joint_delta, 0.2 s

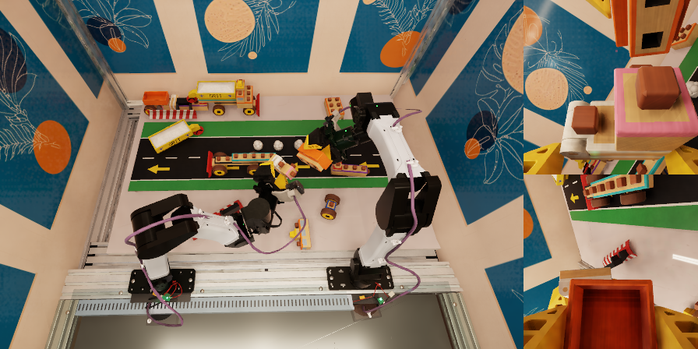R joints 3 99 92 -77 -53 15, 324 -158 228, 2 80 -60, -16 -59 -79, 51. L joints -69 104 44 65 -53 62, 277 -50 197, 96 -28 4, -12 -52 -85, 63. Camera -166 -1 943, 50 -1 -87, -1 -100 0

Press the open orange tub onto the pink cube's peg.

R496509504486445459459 L501503502532521504459
